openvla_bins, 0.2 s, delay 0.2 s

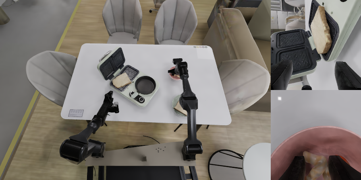R 336 -143 1205, 8 10 99, 100 -4 -8, 29. L -165 42 982, 24 -64 73, -6 74 67, 54. Camera 1035, -2 -47 -88

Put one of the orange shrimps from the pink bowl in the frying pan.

128 127 128 128 128 127 42 128 128 128 128 128 128 168
